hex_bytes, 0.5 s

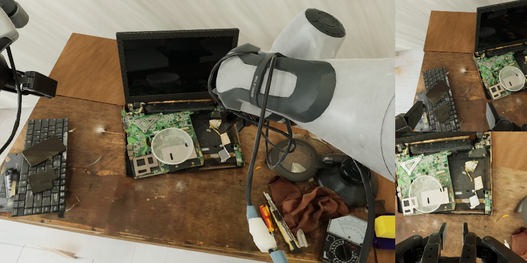R 136 637 437, -22 97 11, 97 21 8, 28. L -269 459 373, 6 88 47, 99 -1 -12, 89. Camera 845, 6 83 55, 100 -8 0

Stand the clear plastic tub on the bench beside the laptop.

9446A8B338B46CD7ADAFF800800800800800800019
